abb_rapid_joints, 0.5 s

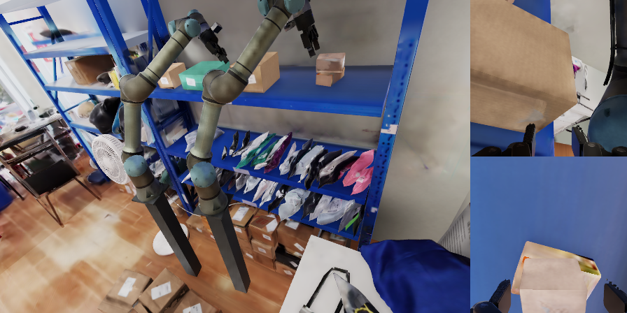R joints 42 -62 21 -62 -105 47, 487 -651 135, -4 -33 -94, 99 -10 0, 88. L joints 54 -66 36 -60 -142 -128, 444 -212 153, -48 -63 -61, -85 16 50, 37. Camera -687 -790 470, 70 40 -59, 36 -91 -19
T_ROB_R: MoveAbsJ [42.1,-61.9,20.8,-62.4,-104.8,47.2], vmax, fine, tool0;
T_ROB_R: g_MoveTo 87.6;
T_ROB_L: MoveAbsJ [54.0,-66.4,36.0,-59.5,-141.8,-127.7], vmax, fine, tool0;
T_ROB_L: g_MoveTo 37.5;

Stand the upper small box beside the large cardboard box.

T_ROB_R: MoveAbsJ [40.9,-63.7,27.2,-67.4,-104.8,45.9], vmax, fine, tool0;
T_ROB_L: g_MoveTo 37.3;
